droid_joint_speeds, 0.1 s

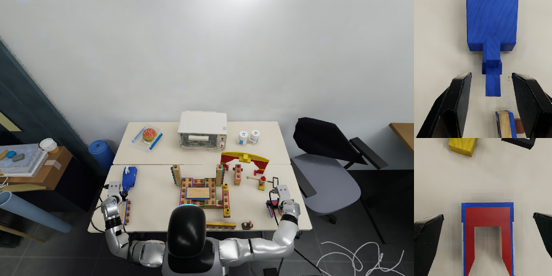R joints -8 -98 18 26 78 31 38, 244 -411 71, 53 6 -85, 9 -100 -2, 80. L joints -24 64 22 17 -23 60 -34, 314 389 59, 71 2 -71, 2 -100 0, 37. Camera -111 -44 1030, 63 -2 -78, -2 -100 1

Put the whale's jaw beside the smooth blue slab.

[-0.04, 0.04, -0.01, 0.05, -0.02, -0.01, 0.07, 0.02, 0.00, 0.00, 0.00, 0.00, 0.00, 0.00, 0.00, 0.55]
